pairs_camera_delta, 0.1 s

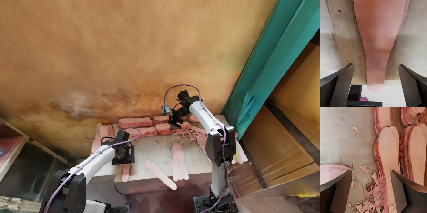R 66 114 820, -68 51 53, -7 -76 64, 67. L -209 343 783, 0 50 87, 99 -9 5, 77. Camera 834, -3 -68 -74

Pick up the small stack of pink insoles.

R: position x=+0 y=+0 z=+0 grip=-1 | L: position x=+1 y=+2 z=+11 rotation rx=+1.5 ry=+0.6 rz=+0.0 grip=-1
